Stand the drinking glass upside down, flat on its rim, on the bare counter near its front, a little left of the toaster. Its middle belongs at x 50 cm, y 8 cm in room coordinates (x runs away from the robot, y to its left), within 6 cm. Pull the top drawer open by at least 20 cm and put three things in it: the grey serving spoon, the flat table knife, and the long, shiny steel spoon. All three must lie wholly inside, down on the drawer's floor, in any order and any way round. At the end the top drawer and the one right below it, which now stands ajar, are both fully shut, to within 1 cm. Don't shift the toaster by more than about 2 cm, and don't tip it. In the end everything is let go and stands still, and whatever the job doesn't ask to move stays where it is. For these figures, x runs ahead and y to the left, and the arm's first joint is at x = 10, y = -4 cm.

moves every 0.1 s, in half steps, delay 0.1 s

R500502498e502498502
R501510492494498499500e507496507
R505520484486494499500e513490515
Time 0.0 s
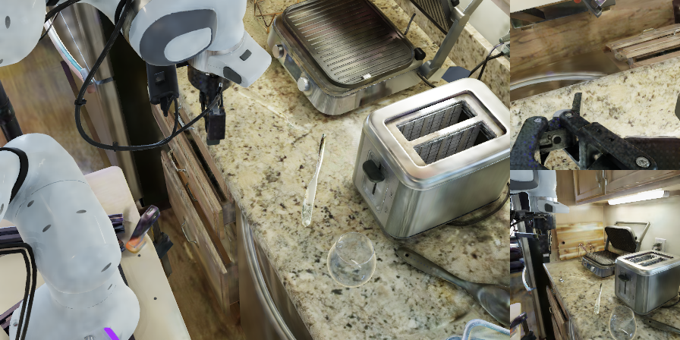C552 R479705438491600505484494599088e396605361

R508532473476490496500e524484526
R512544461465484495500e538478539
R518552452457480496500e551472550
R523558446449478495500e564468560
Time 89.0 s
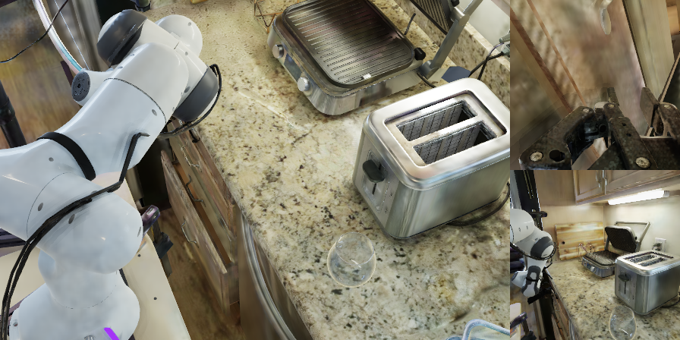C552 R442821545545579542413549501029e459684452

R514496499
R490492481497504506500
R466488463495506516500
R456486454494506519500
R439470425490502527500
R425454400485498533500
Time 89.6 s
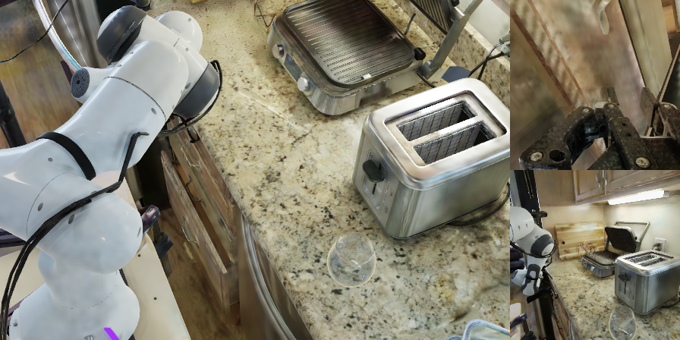C552 R441819544543580541411546503029e460681452

R433426384483494534500
R450400374483488532500
R464382373483484530500
R472372370482482528500
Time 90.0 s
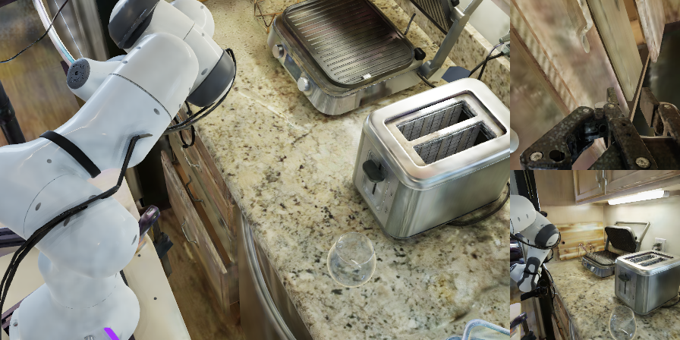C552 R434810532531588536406533500029e467669448

R475404400486482519500
R471402402488480517500
R465400403486480517500
R469386398486480519500
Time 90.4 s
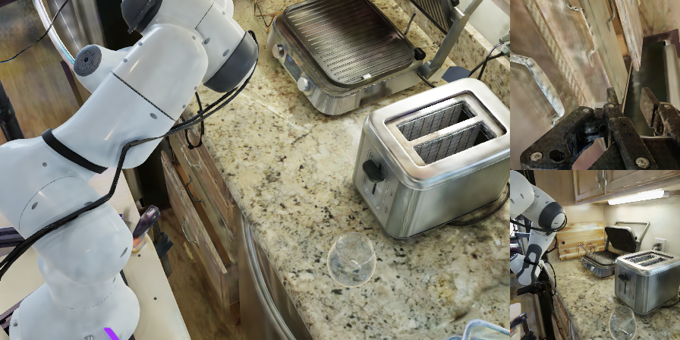C552 R435796518521593532403524494029e476652439

R485372397486480519500
R513366400488484519500e535380382
R535366404488486517500e526378371
R556372413487490513500
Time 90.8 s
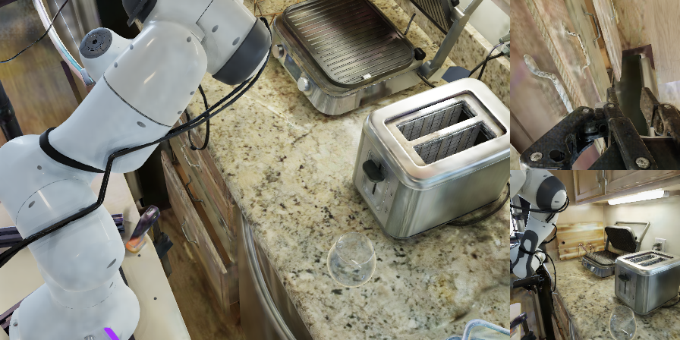C552 R436781505510596525401513489029e480637427

R567380422489494511500
R574384429489496509500
R574384435491496509500
R575384437491496509500
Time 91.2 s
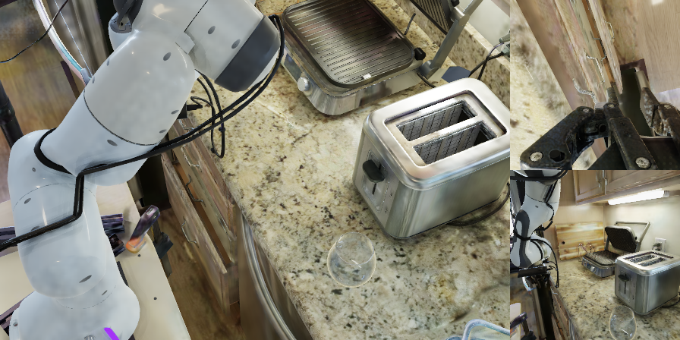C552 R450766494504599516400506492029e481623409

R577386441493496509500
R579388441493496507500
R583390440493496507500
R555418465496494504500e498482394
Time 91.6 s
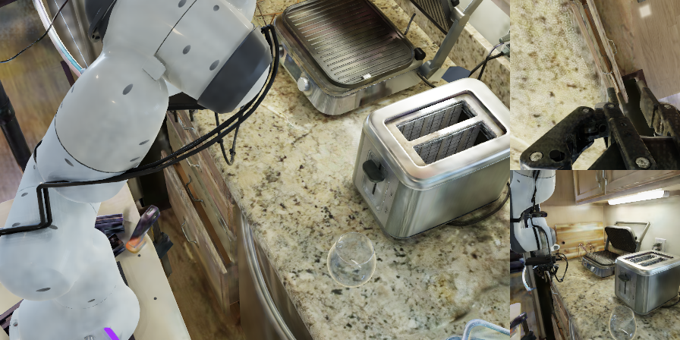C552 R464751483500600509400500497029e478613391

R525444490502490502500
R499464512506488501500
R482472524506486503500
R483470530508486503500
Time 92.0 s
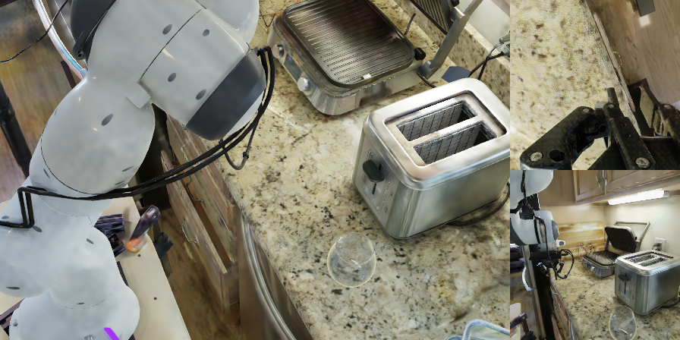C552 R470746476500600505400500499029e476610381

R487470533508488503500
R493472529508490503500
R498478522506494503500
R503486514504496504500
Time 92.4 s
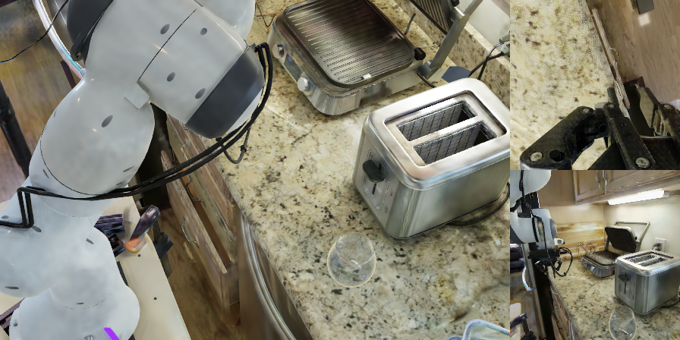C552 R468744479500600507400500494029e476610381

R501494508
R498498504
R496502502
R496502500
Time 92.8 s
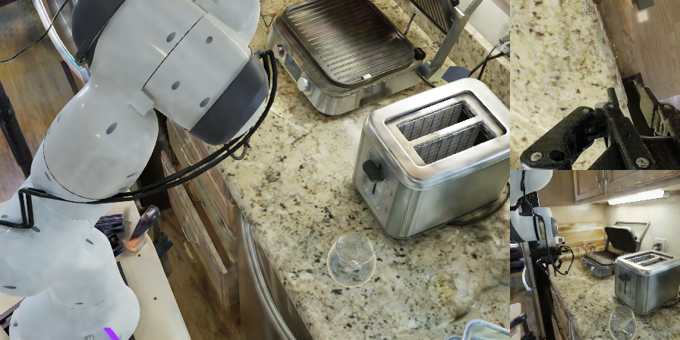C552 R469742480498600508400499493029e477611379

hold
hold
R504502498
R504502498
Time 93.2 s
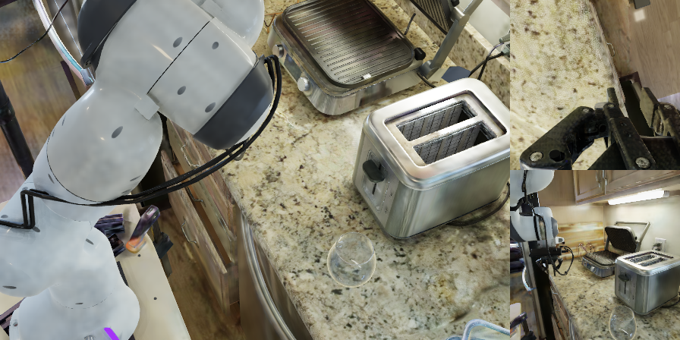C552 R468742480497600508400497493029e478611379

R504502498
R502502500
R502502500
R502502500
R502502500
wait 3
R505504493498498496500e496496502
R516508478493492493500e500500496
R532514453487484489500e507504485
R551520425478474484500e513510471
R571520401472464480500e522518452
R587518380466458479500e532526435
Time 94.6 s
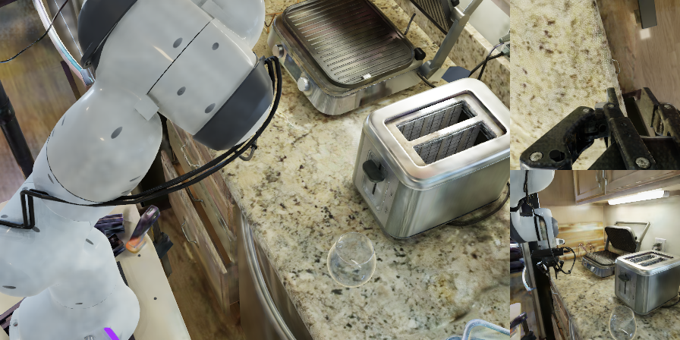C552 R473745473503600499401503485029e478611378

R598510365462452479500e539536416
R605500356458450482500e545546400
R615488353456452482500e548554387
R623474352456454482500e543560380
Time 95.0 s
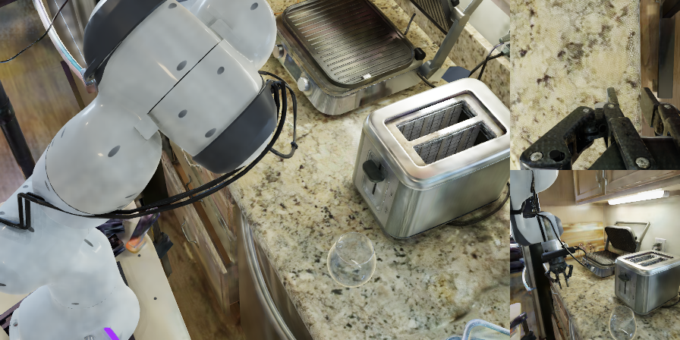C552 R491747451522595477409511461029e480613371

R627462356456458482500e537562376
R626450360456464482500e529562375
R620440365456470480500e521562380
R607432376460476482500e514560386
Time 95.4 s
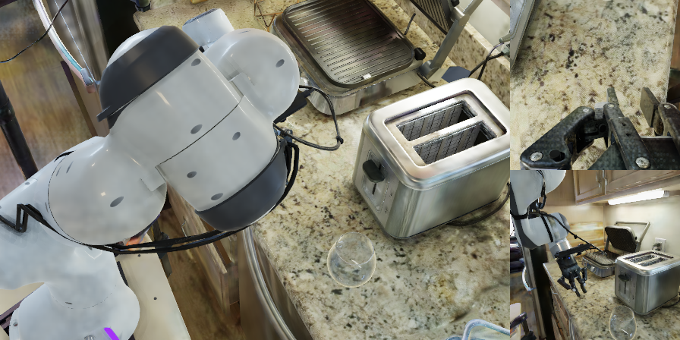C552 R513741428540581457420507440029e484618358

R592430389464482483500e507556397
R574436407471488487500e502552407
R554446427479492490500e499544422
R532462453487494493500e501538440
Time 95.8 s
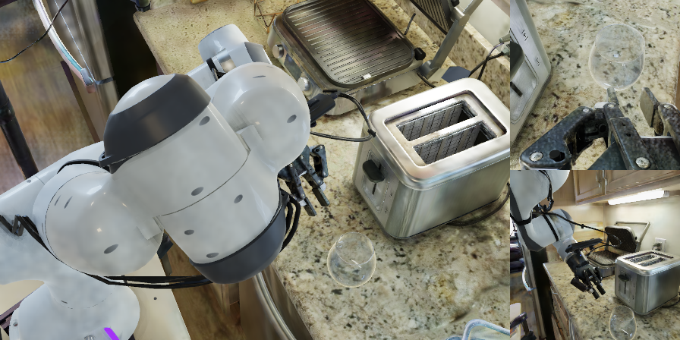C552 R529730409551565443425500434029e484623347

R514480479496494496500e500530454
R503490494502494498500
R498496502504494500500
R496496502504494500500
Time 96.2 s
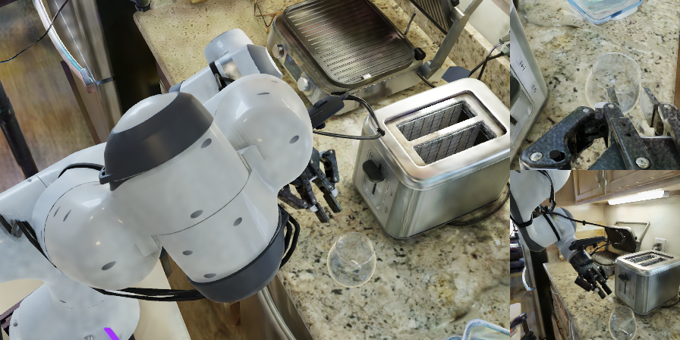C552 R532727405552561440426499433029e484625344

R496496502504496500500
R498498500504496500500
R498500500506496501500
R498502498504498502500
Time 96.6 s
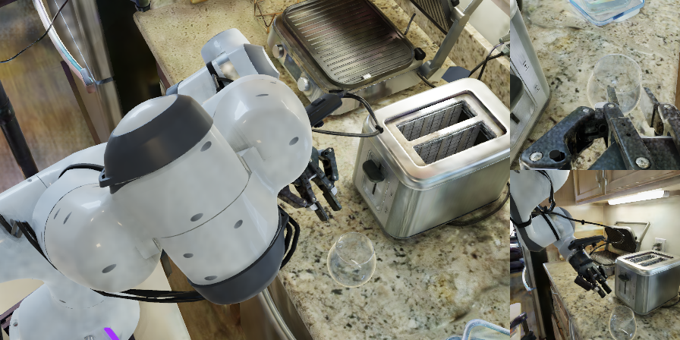C552 R532727405554560442427500432029e484626342

R498502498
hold
hold
hold
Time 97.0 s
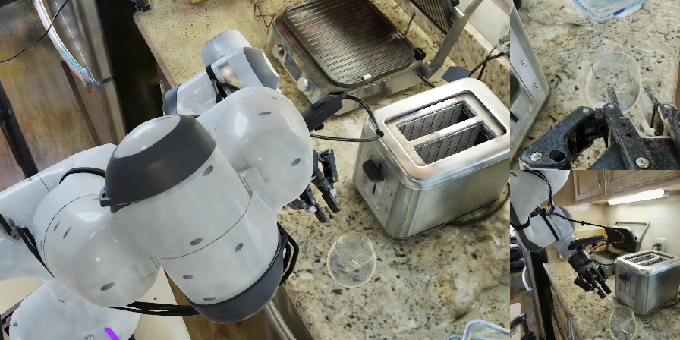C552 R531727405553562443427500432029e484628339

hold
hold
R515510487489500491540
R528524473480500482540
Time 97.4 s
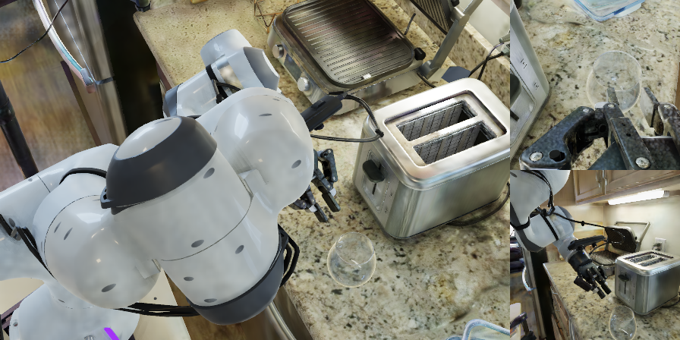C552 R531727405554562443427500432030e485629340

R539538462474500476540
R544542456469502471540
R548538455469502465530
R554530457466502461517
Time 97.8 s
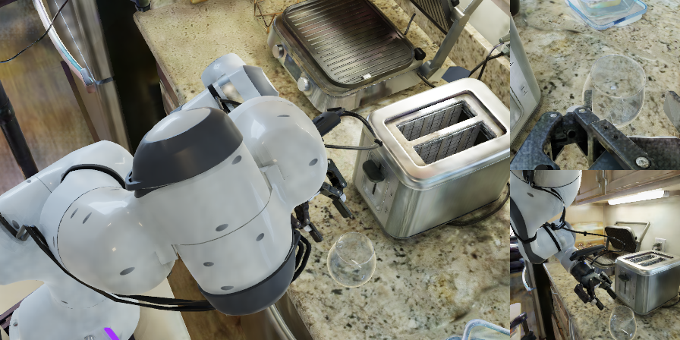C552 R535735400558552438428497431077e490631345

R553528463468502461500
R548524472472502462500
R540518478479502468500
R535514483484502473500
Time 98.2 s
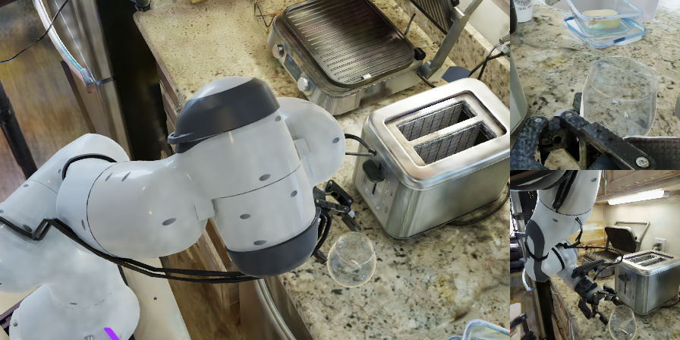C552 R539742395565533431428497430087e498635358

R531512483490504479500
R526514482492504483500
R520516482495506486500
R516518482497506488500
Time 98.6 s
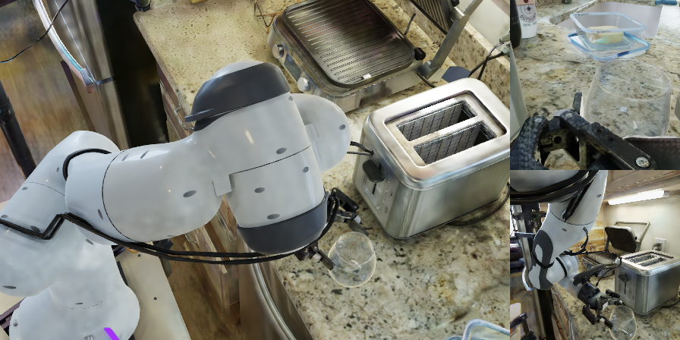C552 R543744393568523430429497430087e501637366

R517516484499504490500
R517514484501504492500
R516512482501504492500
R515508485501504494500
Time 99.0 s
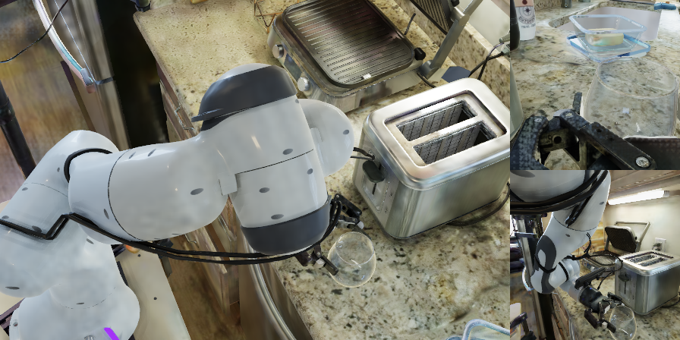C552 R544745392568520429428497430087e502639367

R511506487501504494500
R509506491503504494500
R509506493503504494500
R509506491503504494500
R507506491503504494500
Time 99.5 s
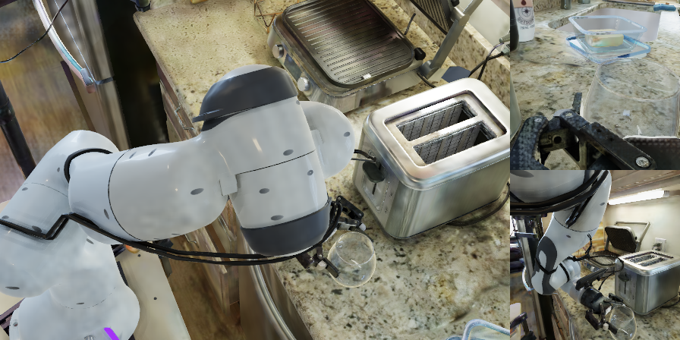C552 R545746391568519429428497430087e502639367

R505506493502504496500
R504504498
hold
hold
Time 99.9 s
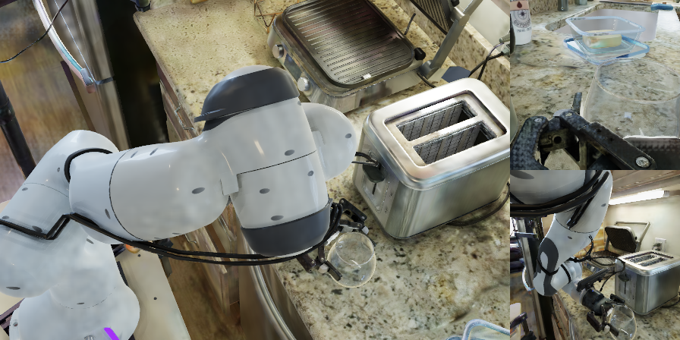C552 R546746390567519428427500432087e502640367

hold
hold
hold
hold
R498498498500500500460
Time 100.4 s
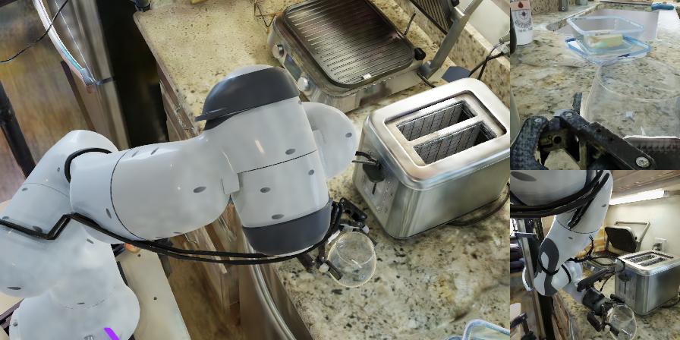C552 R546746390567519428427500432087e503640367

R498498498500500500460
R498498498500500500460
R498498498500500500460
R498498498500500500460
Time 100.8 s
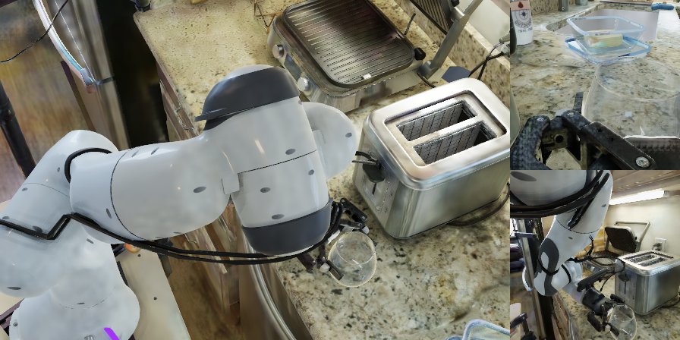C552 R546746390567519428427500432085e503640367

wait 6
R493472507513502491490
R485444515526504482490
R480430524538506474490
R478420524541506470490
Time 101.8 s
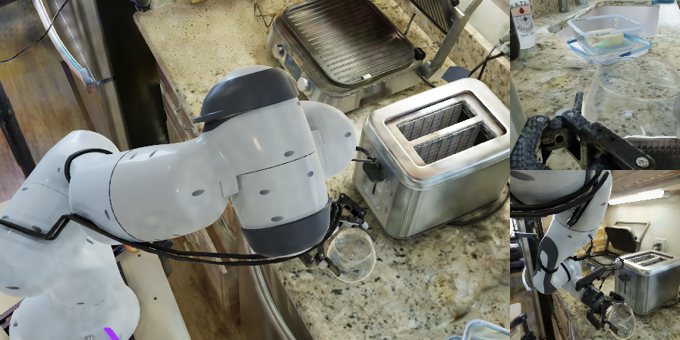C552 R545745393567521429427509433085e502639366

R480424520539504466490
R480434518539504464490
R478446518537502465490
R478452520539502464490
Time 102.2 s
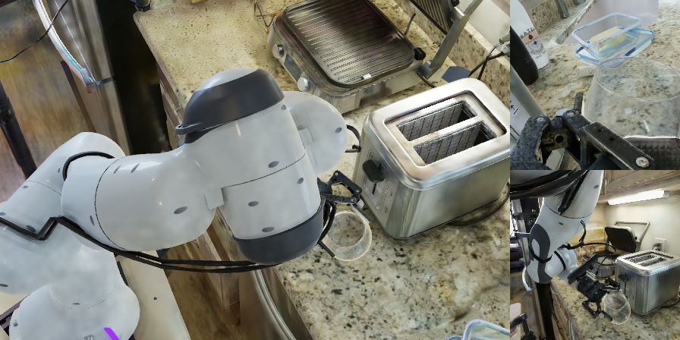C552 R543737398569526432428536440085e499635361

R480456522537502463490
R482456522537504463490
R484456524537504463490
R484458526539504462490
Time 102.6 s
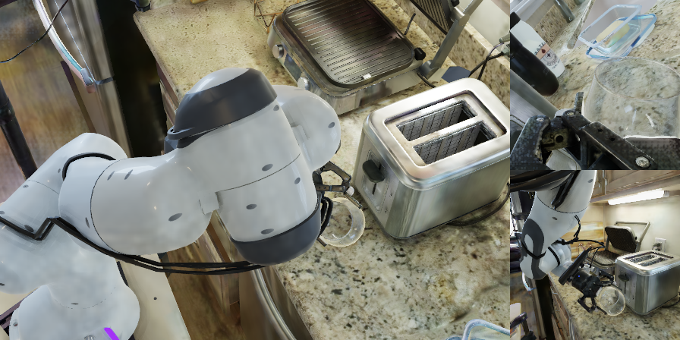C552 R539734402573527437436559451085e497634360

R484460526539504462490
R482462524539504462490
R482466526541504462490
R480470528541504464490
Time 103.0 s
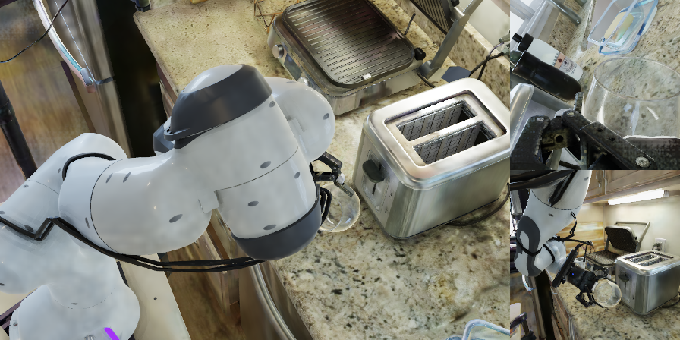C552 R537730406576526441448579467085e497633361

R481474532543502466490
R481478536543502466490
R482482540545502468490
R480486544545500468490
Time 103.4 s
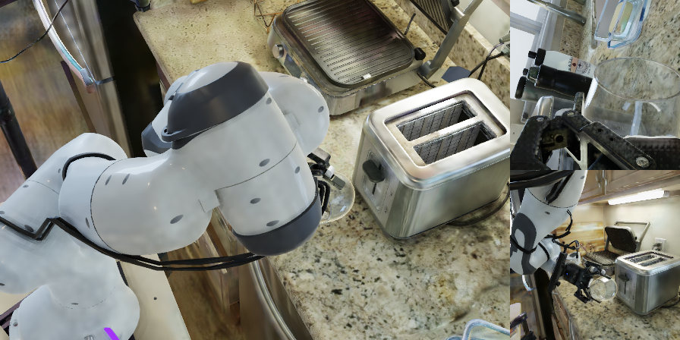C552 R534727410580525445462592487085e497632361

R480490546547500470490
R480492548547498470490
R482496548550498471490
R482498548550498471490
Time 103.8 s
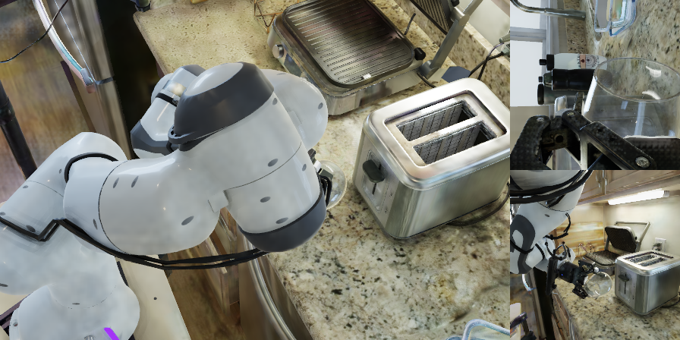C552 R530726415583524450477597509085e499634363

R482500546550496473490
R482500546550496473490e521532508
R480504546552496473490e519532510
R480504546552496475490
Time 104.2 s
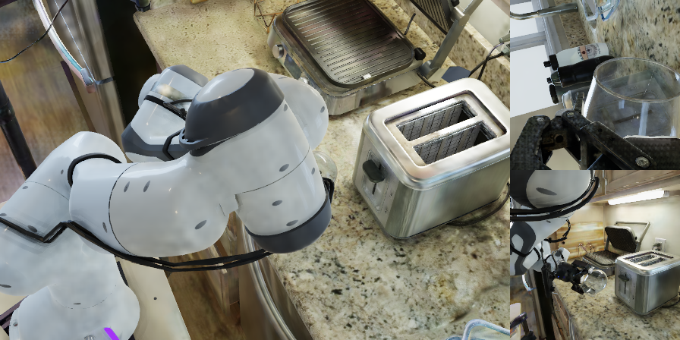C552 R527727420586525456490594533085e501638365

R480508548552494475490
R480512546550494475490
R480518544550494477490
R478520544552494479490
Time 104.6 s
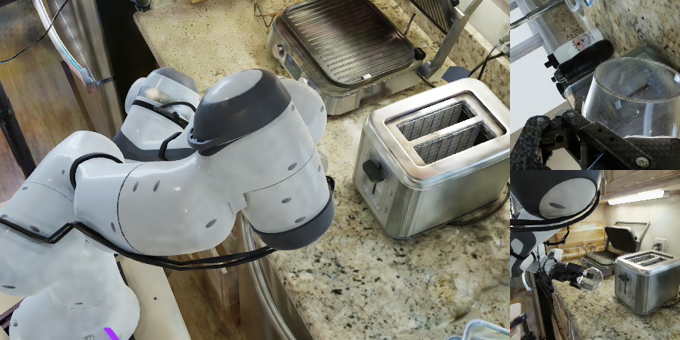C552 R524728426590525464500583556085e503640367

R478522544552492479490
R476522542552492479490
R476522542552492479490
R476520542552492479490
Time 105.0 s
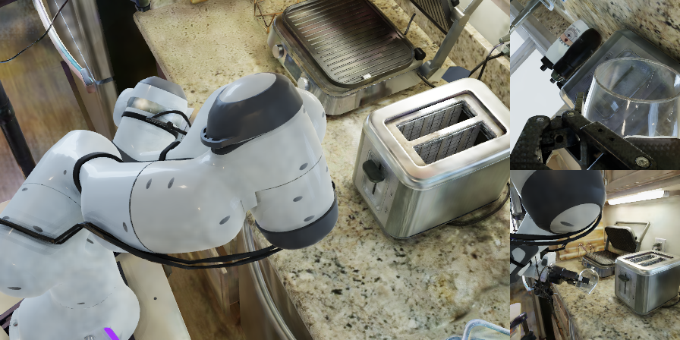C552 R520732431594523474505565576085e505645371

R476520544552492479490e518542545
R476518542552494479490e517544551
R476520542552492479490
R478520542550492477490
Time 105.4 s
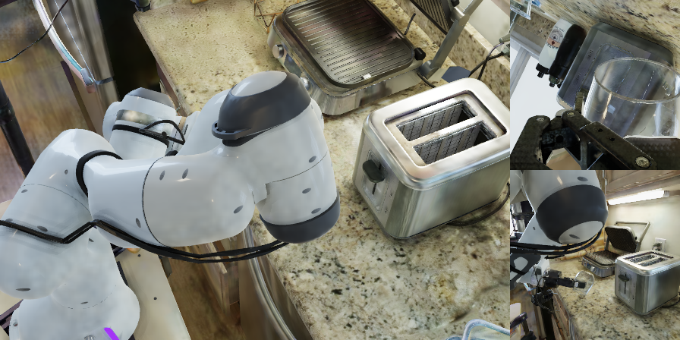C552 R516736436596520482508542590085e507650376

R479530538550492479490
R483540532550492479490
R490534523537494485490
R495534516527496488490
